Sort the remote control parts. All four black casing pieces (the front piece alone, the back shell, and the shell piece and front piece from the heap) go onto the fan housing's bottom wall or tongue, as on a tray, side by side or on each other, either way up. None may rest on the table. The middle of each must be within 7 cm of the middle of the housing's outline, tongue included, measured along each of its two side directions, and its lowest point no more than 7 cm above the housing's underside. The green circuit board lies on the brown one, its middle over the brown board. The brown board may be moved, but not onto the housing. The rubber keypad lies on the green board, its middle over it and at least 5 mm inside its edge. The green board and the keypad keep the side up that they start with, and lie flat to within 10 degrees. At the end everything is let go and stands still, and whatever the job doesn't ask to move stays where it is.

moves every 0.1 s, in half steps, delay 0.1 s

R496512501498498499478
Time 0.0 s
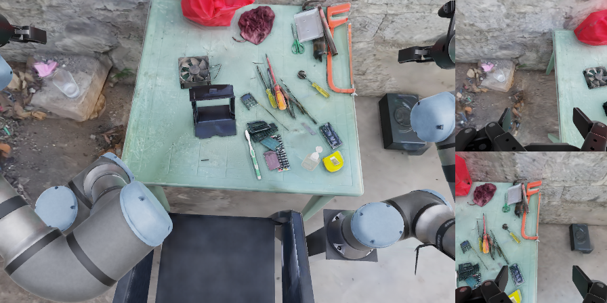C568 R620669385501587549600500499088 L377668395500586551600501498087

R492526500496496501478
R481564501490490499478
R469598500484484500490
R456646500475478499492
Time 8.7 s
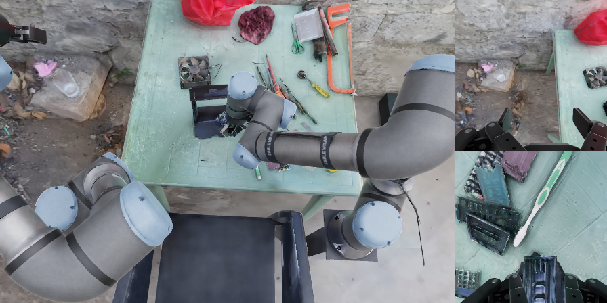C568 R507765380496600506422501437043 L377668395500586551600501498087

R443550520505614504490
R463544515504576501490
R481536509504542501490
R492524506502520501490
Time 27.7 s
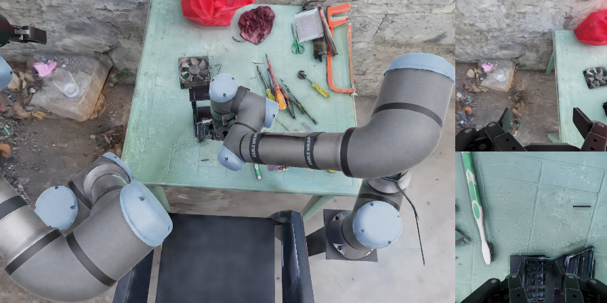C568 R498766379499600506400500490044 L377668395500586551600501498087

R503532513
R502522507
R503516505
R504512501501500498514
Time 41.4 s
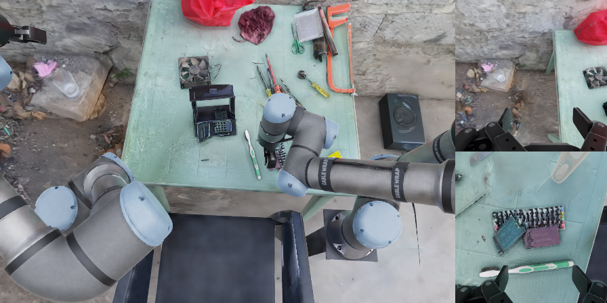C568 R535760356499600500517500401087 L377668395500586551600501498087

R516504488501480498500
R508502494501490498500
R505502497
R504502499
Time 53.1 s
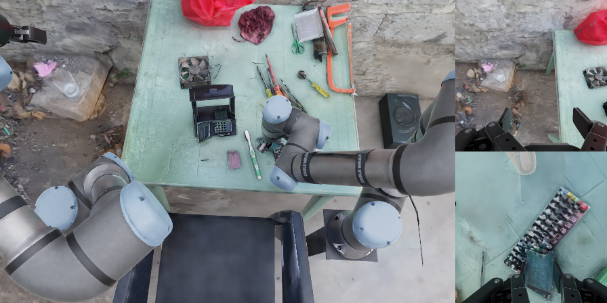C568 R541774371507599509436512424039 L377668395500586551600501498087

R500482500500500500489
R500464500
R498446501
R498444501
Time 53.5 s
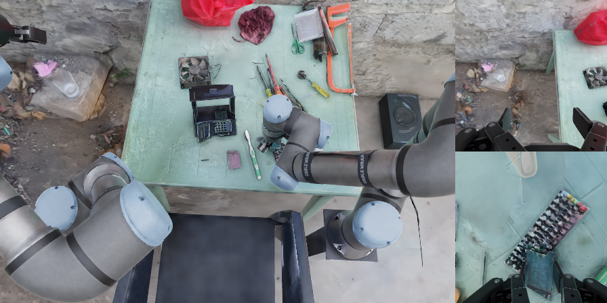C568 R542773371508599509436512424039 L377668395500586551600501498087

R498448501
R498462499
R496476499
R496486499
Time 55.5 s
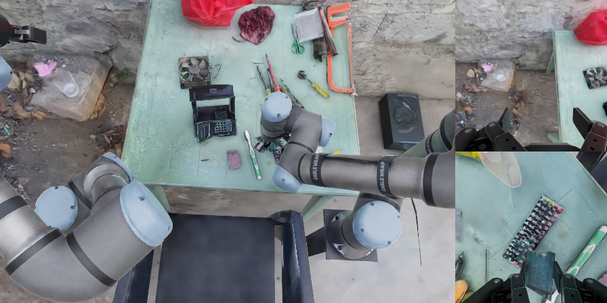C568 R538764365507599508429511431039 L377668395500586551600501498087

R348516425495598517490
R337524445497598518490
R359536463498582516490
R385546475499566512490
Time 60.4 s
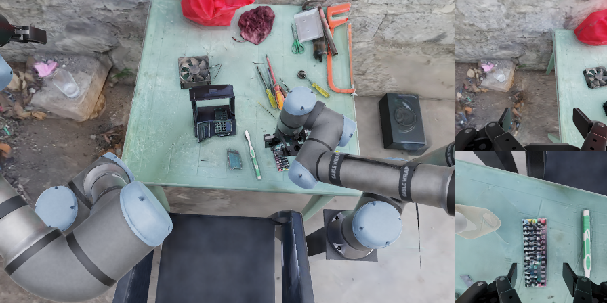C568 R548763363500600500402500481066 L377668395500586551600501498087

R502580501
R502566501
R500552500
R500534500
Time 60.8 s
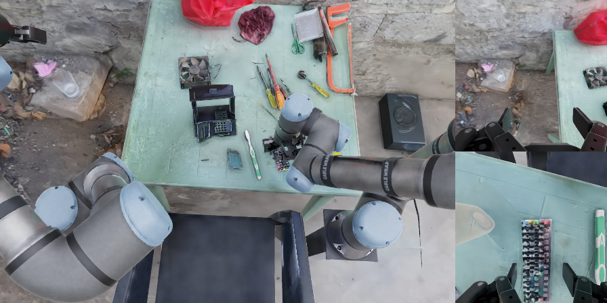C568 R549772363500600500402500480066 L377668395500586551600501498087

R500520500
R500510500
R500506500
hold
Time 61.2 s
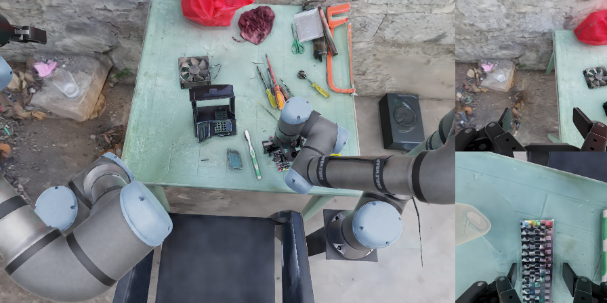C568 R549775363500600500402500480066 L377668395500586551600501498087

hold
R499502502500500500465
R499500502501500498465
R499500502501500498465
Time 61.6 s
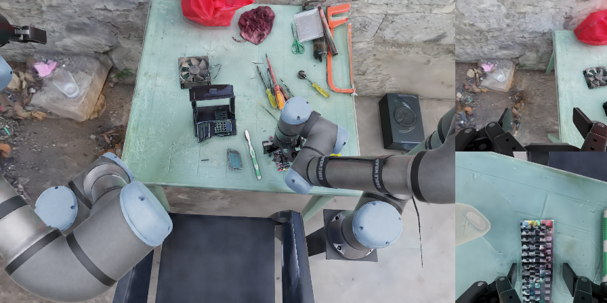C568 R549775363500600500402500480066 L377668395500586551600501498087

hold
R499498502500500500479
R499496504502500501487
R499484502502500501489
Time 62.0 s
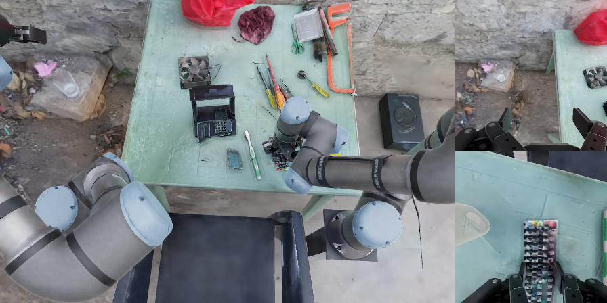C568 R549775362500600499402500480042 L377668395500586551600501498087

R499472502502500501489
R499442502500500500489
R500416500
R500412500
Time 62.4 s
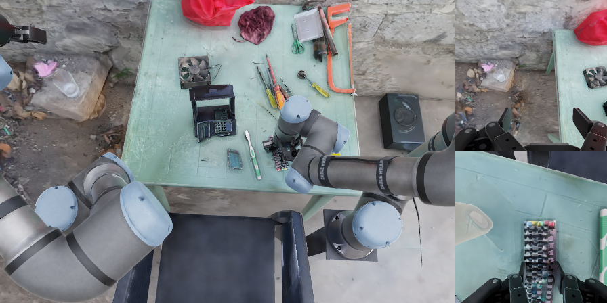C568 R548772363500600500402500480042 L377668395500586551600501498087

R500418500
R501440498
R501462498
R501480498
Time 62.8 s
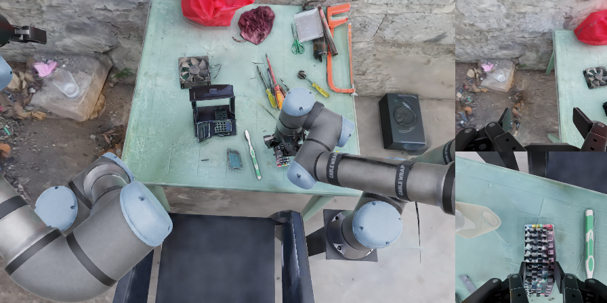C568 R548762363501600500402501480042 L377668395500586551600501498087

R501490498
R500496500
hold
hold
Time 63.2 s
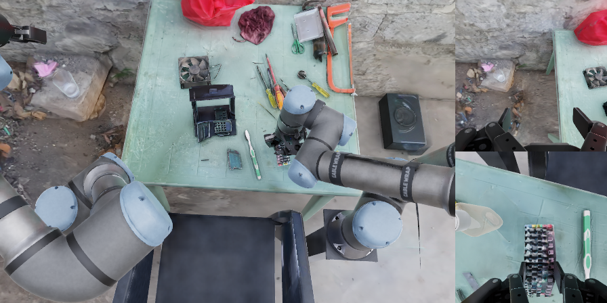C568 R549761363501600500402501480042 L377668395500586551600501498087

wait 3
R490500491
R481500485
R453496466500504500490
R427492447500506500490
R393488427500510500490
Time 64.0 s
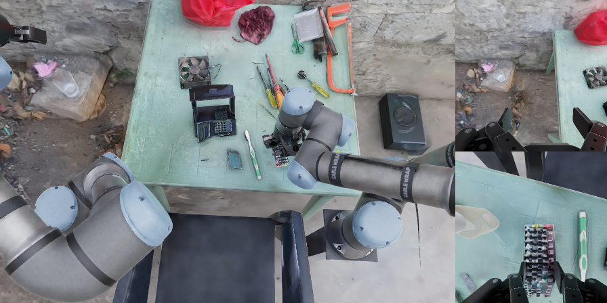C568 R546761361500600500402500480042 L377668395500586551600501498087

R364486413500512500490
R344490420500514500490
R332496433500514500490
R339518481500514500490
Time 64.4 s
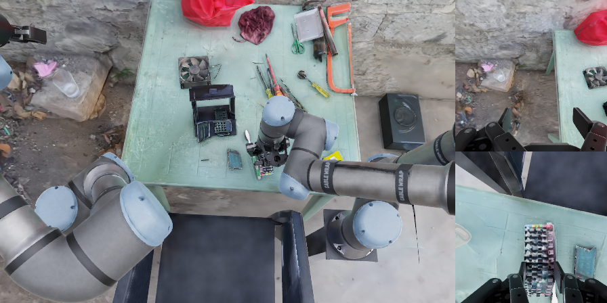C568 R529759351500600500401500486042 L377668395500586551600501498087

R350538525500512500490
R384558545500510500490
R416572549500506500490
R448572538
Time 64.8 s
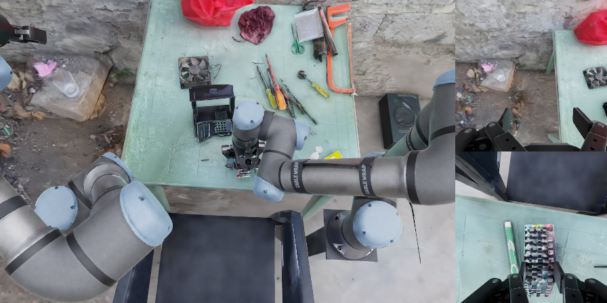C568 R513763353500600500401500490042 L377668395500586551600501498087

R471568523
R486554513
R494542507
R497528503
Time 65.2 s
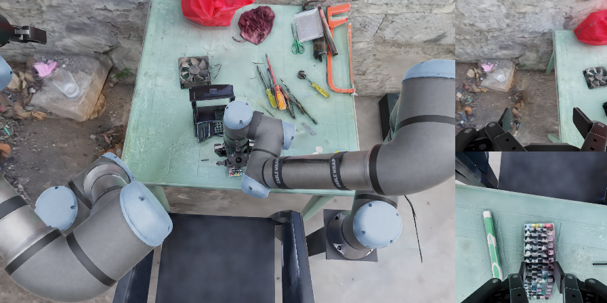C568 R508770356500600500400500491042 L377668395500586551600501498087

R502520501
R502512499
R502506499
R502504499
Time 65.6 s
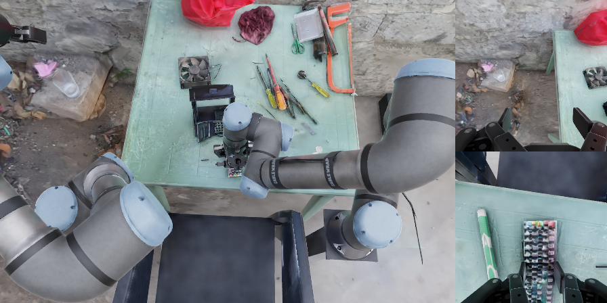C568 R508773357500600500400499491042 L377668395500586551600501498087

R502504499
hold
hold
R500502500501500498514
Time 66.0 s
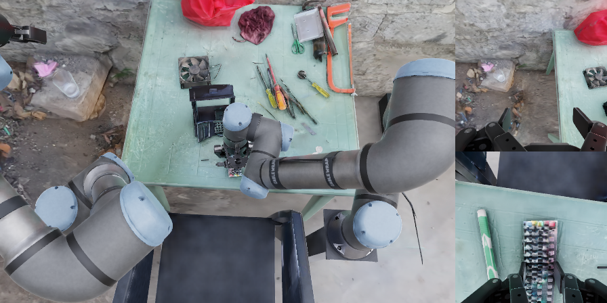C568 R508773356500600500400500491042 L377668395500586551600501498087

R500500500501500498514
R500500500501500498514
R502500501501500498514
R499498502502500501506
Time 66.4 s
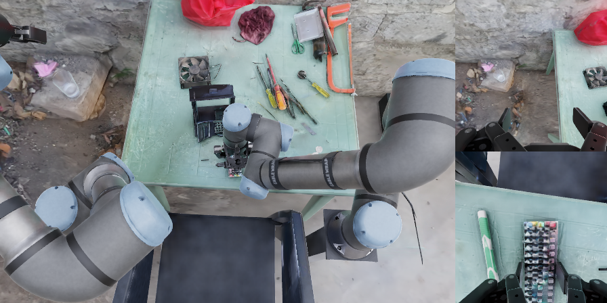C568 R509774356500600499400500491053 L377668395500586551600501498087

R499498504
R499498504
R497498503
R499498502
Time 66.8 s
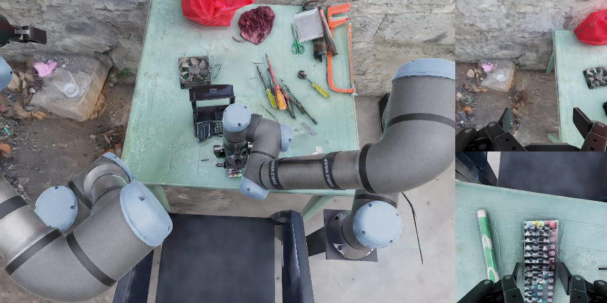C568 R508774356500600500400500491056 L377668395500586551600501498087

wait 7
R501488498
R501474498
R501438498500500500532
R498404499500500500532
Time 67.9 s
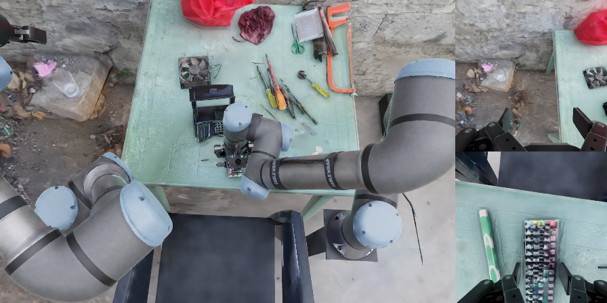C568 R509772356500600500400500491056 L377668395500586551600501498087

R496384499500500500532
R496374499500500500531
R498392499500500500518
R498412499
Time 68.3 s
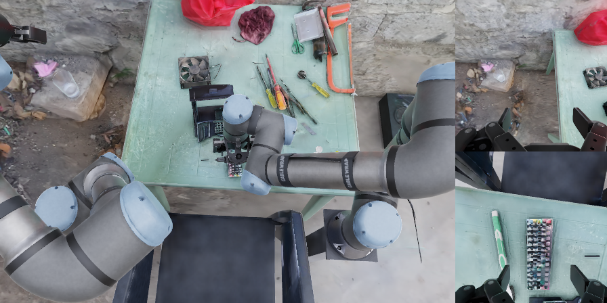C568 R509758356501600500400501491088 L377668395500586551600501498087

R498440499
R498464499
R496480499
R496490499
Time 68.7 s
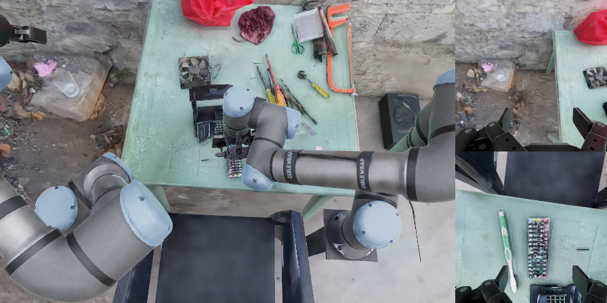C568 R509752356501600500400501491087 L377668395500586551600501498087

R496494499
R496496499
R498496499
hold
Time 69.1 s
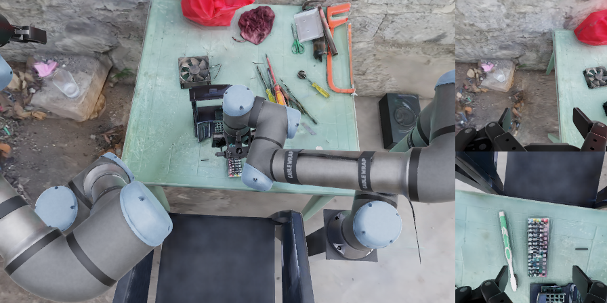C568 R509751356501600500400501491087 L377668395500586551600501498087

hold
hold
hold
hold
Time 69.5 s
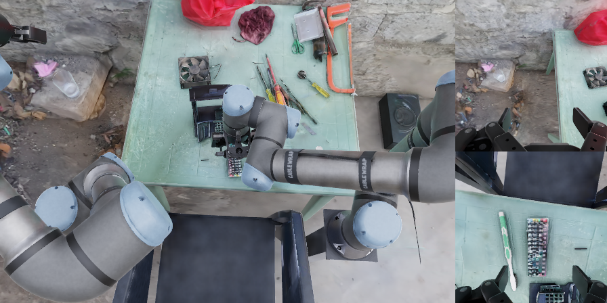C568 R508751356500600500400500491087 L377668395500586551600501498087

hold
hold
hold
hold
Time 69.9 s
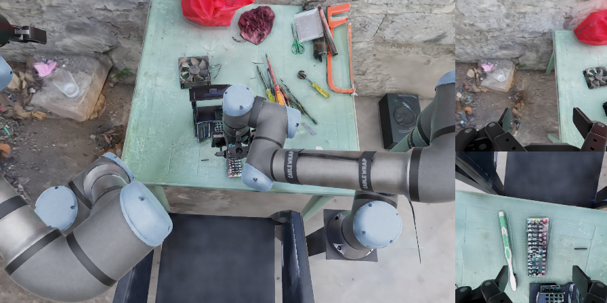C568 R508751356500600500400500491087 L377668395500586551600501498087

hold
hold
hold
hold
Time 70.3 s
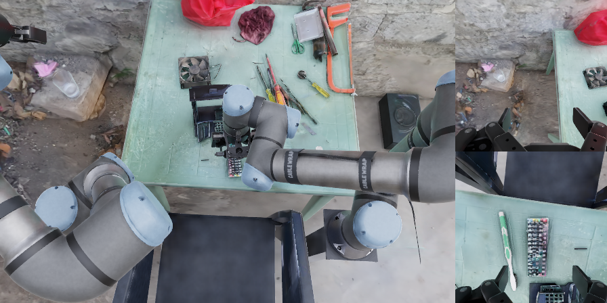C568 R508751356500600500400500491087 L377668395500586551600501498087

done
